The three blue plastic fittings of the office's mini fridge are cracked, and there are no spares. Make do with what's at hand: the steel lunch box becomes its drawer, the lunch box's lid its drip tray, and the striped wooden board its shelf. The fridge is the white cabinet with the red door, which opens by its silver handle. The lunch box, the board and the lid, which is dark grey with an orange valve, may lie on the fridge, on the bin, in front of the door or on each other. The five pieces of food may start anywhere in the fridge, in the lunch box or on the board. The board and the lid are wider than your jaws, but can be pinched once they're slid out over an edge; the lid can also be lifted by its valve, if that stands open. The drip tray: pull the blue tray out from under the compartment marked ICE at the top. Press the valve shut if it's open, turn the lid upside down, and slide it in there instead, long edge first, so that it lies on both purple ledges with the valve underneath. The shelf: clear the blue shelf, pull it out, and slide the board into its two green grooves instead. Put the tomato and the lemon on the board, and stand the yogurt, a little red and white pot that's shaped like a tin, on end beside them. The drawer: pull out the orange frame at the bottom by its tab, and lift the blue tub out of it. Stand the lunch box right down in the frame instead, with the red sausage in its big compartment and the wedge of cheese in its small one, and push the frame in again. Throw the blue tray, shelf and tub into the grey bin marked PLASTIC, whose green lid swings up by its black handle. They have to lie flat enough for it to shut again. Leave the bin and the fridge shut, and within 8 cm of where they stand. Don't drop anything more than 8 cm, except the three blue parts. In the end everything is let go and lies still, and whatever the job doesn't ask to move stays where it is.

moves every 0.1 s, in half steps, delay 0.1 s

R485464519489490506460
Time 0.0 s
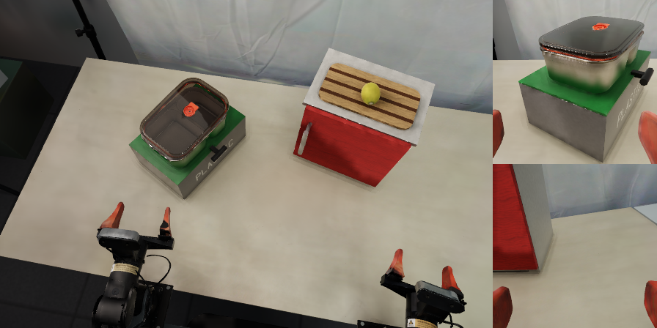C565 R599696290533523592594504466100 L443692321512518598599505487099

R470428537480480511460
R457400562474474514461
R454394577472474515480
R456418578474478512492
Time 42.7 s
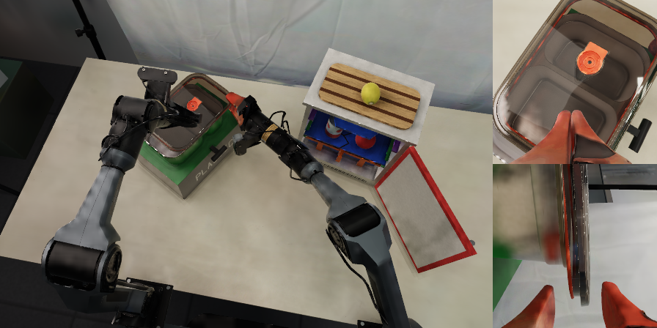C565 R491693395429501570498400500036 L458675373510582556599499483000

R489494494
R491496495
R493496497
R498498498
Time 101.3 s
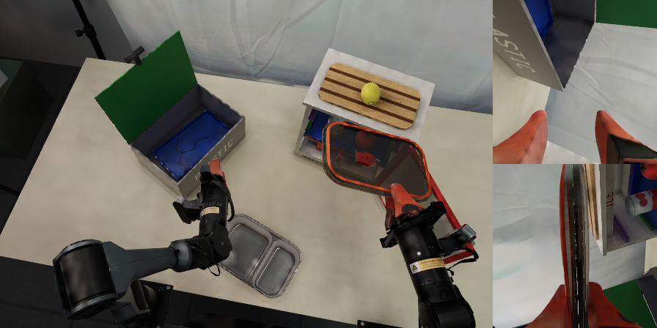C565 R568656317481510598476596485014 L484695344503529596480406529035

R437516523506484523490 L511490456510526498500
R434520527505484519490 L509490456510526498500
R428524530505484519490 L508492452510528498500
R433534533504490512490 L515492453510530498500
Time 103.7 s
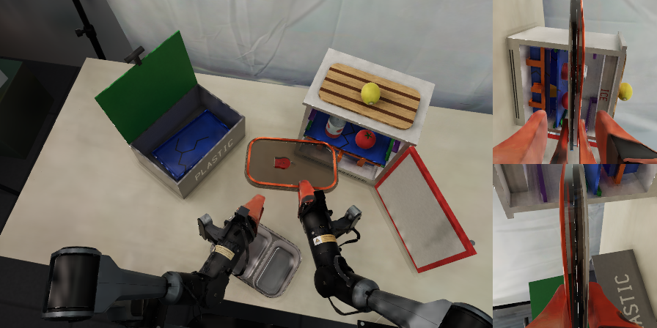C565 R535693333482519597499598481014 L510689323550515585501401517035

R501498504
R501498504
R501496504
R501496504
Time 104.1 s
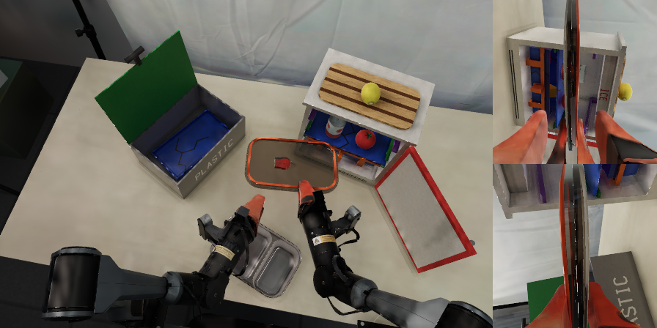C565 R535693333482519597500598481014 L510689323550515585501401517035

R500496502
hold
hold
hold
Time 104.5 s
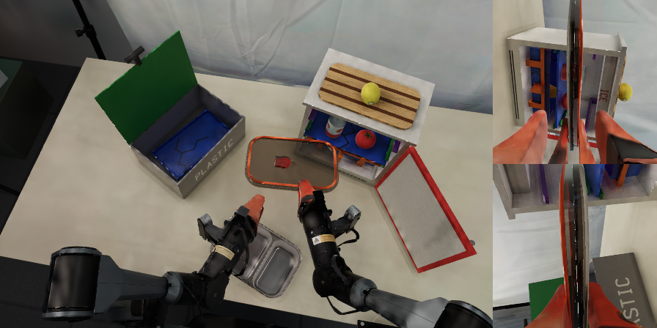C565 R535692334483518597500598482014 L509689323550515586501401517035

hold
L512502522502502498500
L523504541
L530504548
L530502534
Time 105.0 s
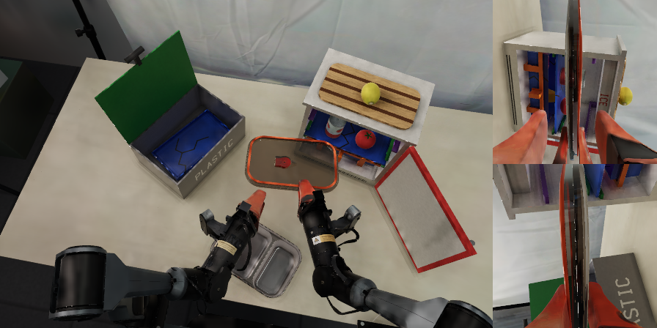C565 R535693334483518597500598482014 L511690328549514586500401516035

L525504528
L522504525
L520504523
L517504519
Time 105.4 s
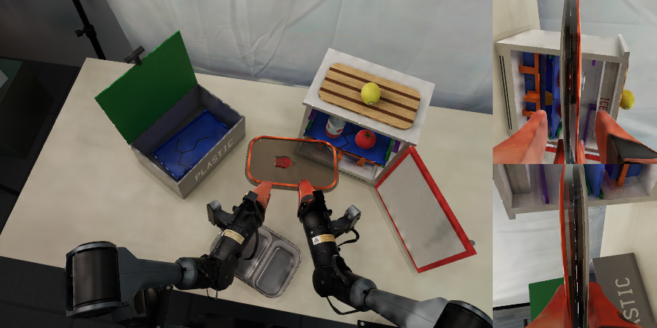C565 R535692334483518597500598482014 L515690332549514586501401516035

L515504516
L514502514
L514502514
L513502516
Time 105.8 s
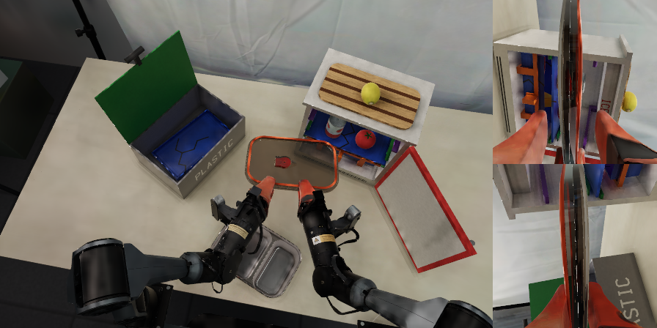C565 R535692334483518597500598482014 L516691335549514586501401516035

L510502511
L507502505
L506500501
L504500501
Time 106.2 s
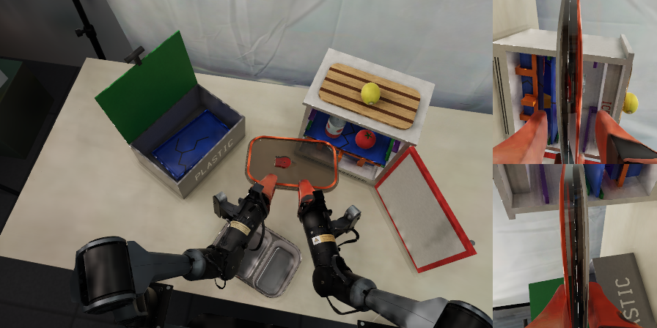C565 R535692334483518597500598482014 L517691336550514586501401516035

L504500501
hold
hold
L502500500500502500465
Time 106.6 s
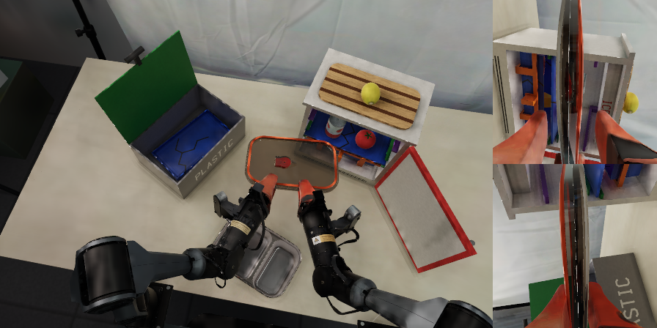C565 R535692334483518597500598482014 L517691336550514585500401516035

L502500500500502500465
L500500500500500500479
L500498500500500500487
L500498500500500500487
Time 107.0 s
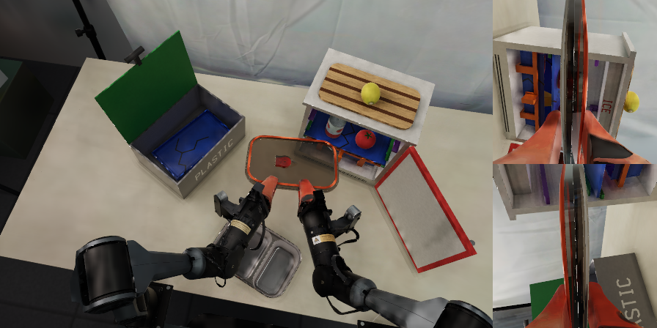C565 R535692334483518597499598482014 L518691336551514585500401516014

L500498500500500500487
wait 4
R500502500500500500524
R500502500500500500524
R500502500500500500517
R498504500 L498494502
R498504500 L496492503
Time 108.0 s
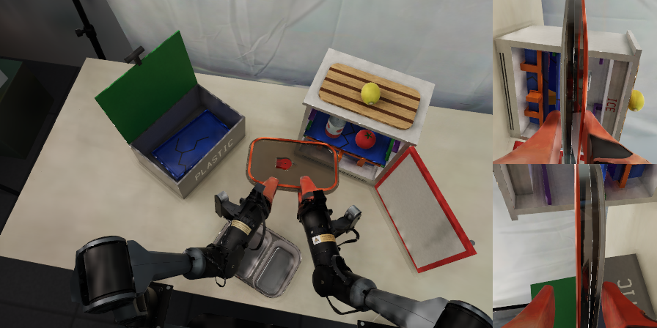C565 R535692334484517597500598483036 L518692336551516584502402518014

R498504500 L496492503
L496492503
R505498471 L498494502
R511492441
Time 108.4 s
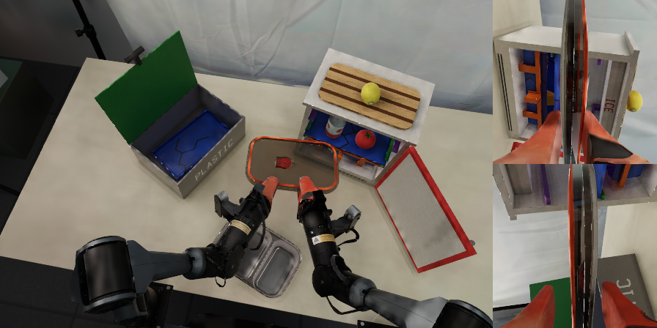C565 R534692333483517597500598483036 L518692336551515585501401517014

R519490420
R522492440
R514486463497490496500
R503476479497474492500
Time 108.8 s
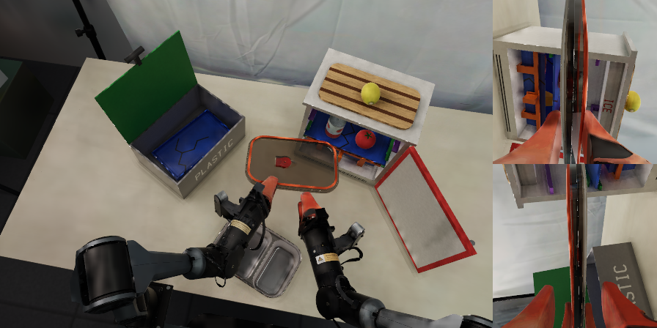C565 R535689323481516597499599483036 L518692336551515585501401517014

R499476484497462482500
R500482486498458474500
R511496482498462466500
R521504478499466460500
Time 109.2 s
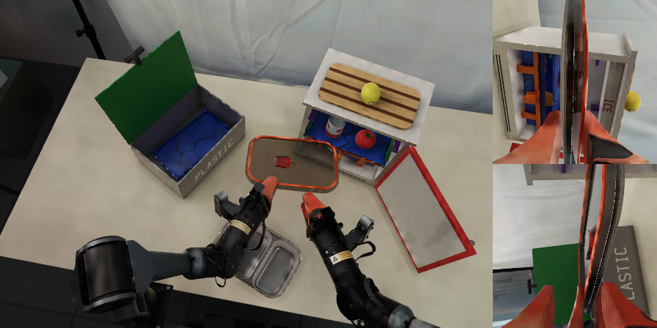C565 R536684321463519591512598484036 L518692336551515585501401517014

R535516476498474454500
R545522476498480450500
R558522480497488448500
R566520483499492447500
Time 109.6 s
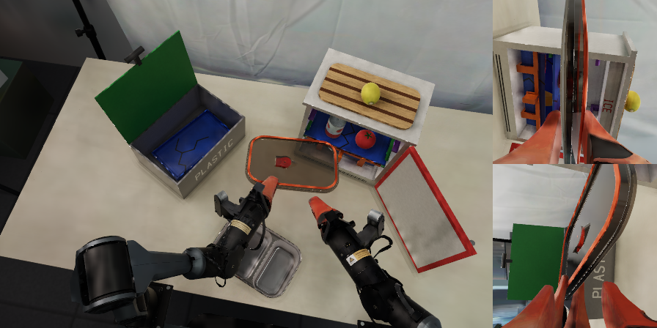C565 R542685318458529586537592487036 L518691336551515585501401517014

R573510488501498447500
R576500492506500448500
R574482496510502448500
R573464498512504451500
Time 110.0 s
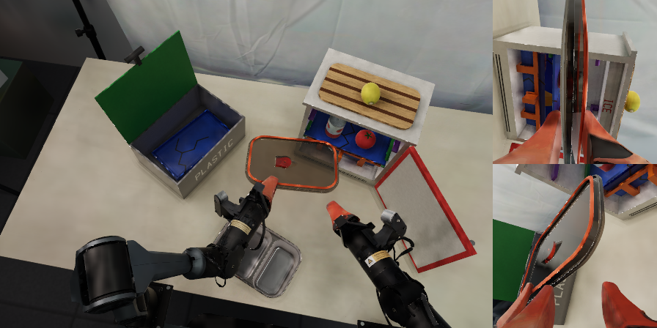C565 R554686317466538586562578490036 L518691336551515585501401517014

R571448498514504451500
R568442497517504453500
R546458496511504466500
R547458492509504466500 L527488493508512499490
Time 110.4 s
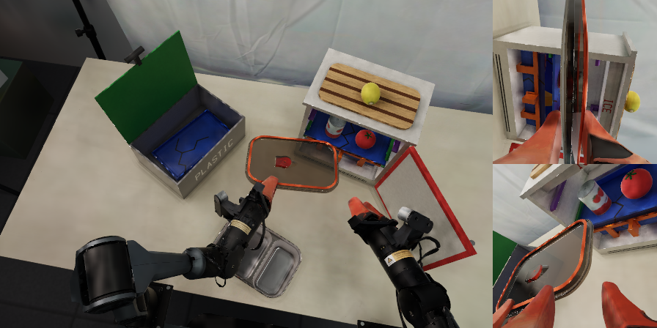C565 R564677317477537590579561495036 L518691336551515585501401517014

R555452489510506464500 L557478487515524495490
R545462489507506470500 L553480487515522495490
R548460484507506468500 L562482482516528497490
R555456479506508465500 L569484476518532499490
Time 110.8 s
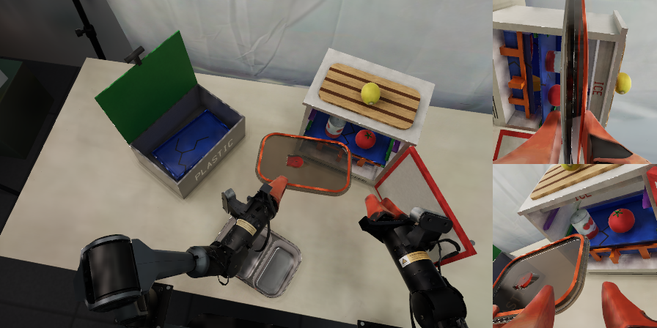C565 R571670316485536592588547496036 L525688335560507580498401510014

R546464482505506471500 L556490481514526500490
R547462476505508469500 L562490480514528500490
R552458469505510467500 L568490483516532499490
R542468475502510473500 L553494487512526500490
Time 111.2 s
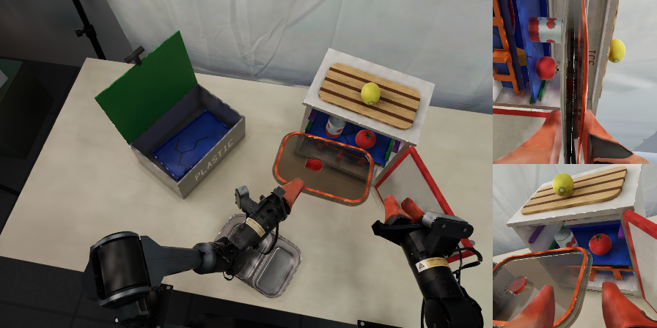C565 R580663313496533594595530494036 L535685332571500570498400503014

R542470473501510471500 L544498509508518501490
R542472471501510471500 L533502529504508501490
R543470469501512471500 L529504538
R529478477501508482500 L520510525
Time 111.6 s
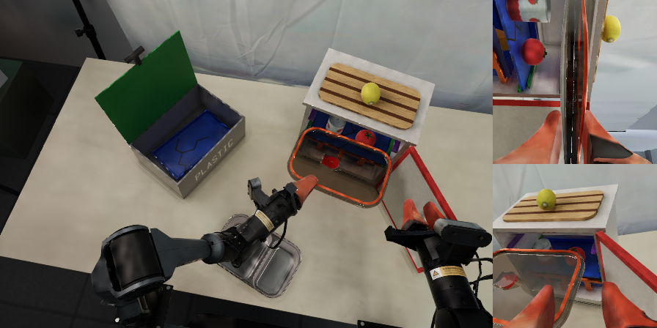C565 R586658309506532595598514489036 L541683336576496565496400499014

R525482478499508484500 L512512510501504504490
R523486478498508486500 L508514501499504506490
R522486476498508486500 L506512499499504504490
R519486479498506488500 L504512499
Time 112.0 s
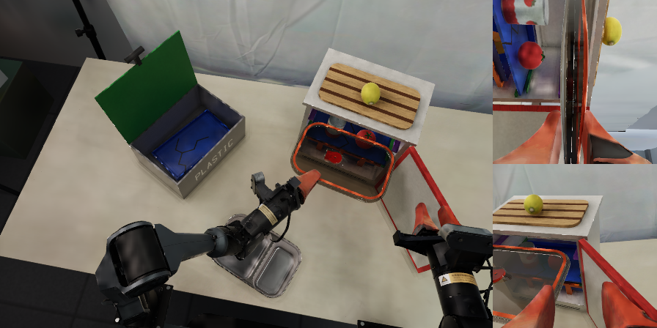C565 R589655306512531594599506486036 L542683337576497565496400499014

R517488481498506490500 L504510499
R515488483500506490500 L504510499
R514490484501506492500 L502508500
R514490484501506492500
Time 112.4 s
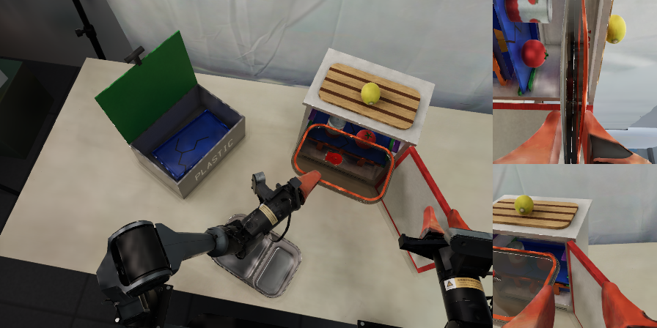C565 R592653304516531594599500483036 L542685337577498564498400500014

R512492486499506494500
R508494489
R505496491
R501498494
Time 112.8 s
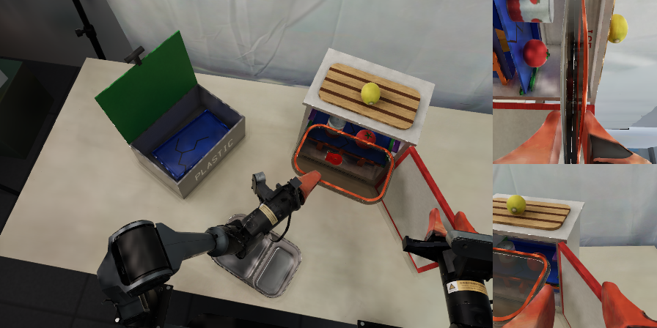C565 R593653303519530593598496481036 L542685337577498564498400500014

R501498494
R499498494
R499498494
hold
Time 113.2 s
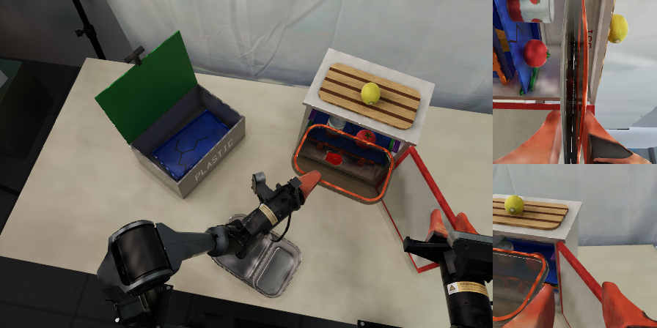C565 R593652303520530593598497481036 L542685337577498564498400500014

hold
hold
hold
hold
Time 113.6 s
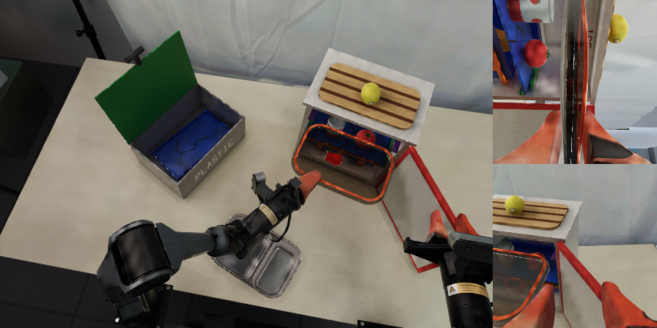C565 R593652302520530593598497480036 L542685337577498564498400500014

hold
hold
hold
L501498506
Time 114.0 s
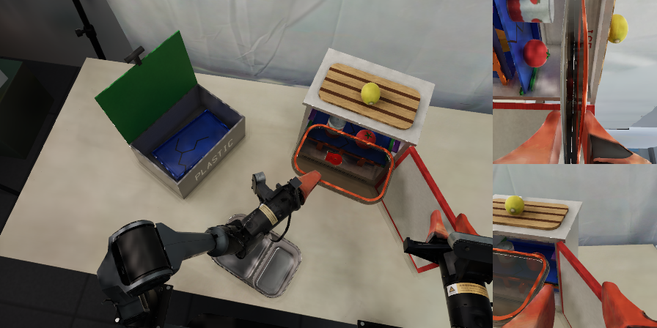C565 R593652302520530593598497480036 L542685337577498564498400500014

L504498513502498502490
L507498519
L509500521
L509500521
